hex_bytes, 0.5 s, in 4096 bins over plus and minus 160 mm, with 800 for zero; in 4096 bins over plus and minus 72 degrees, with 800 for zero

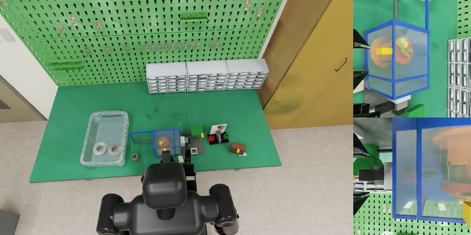R 61 1326 536, 0 1 100, 0 -100 1, 51. L -70 1225 460, -6 62 78, 100 -1 8, 30. Camera 1425, -1 85 53, 100 1 0

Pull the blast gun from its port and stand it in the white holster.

81B7F39298017FB803886800800800800800800B80
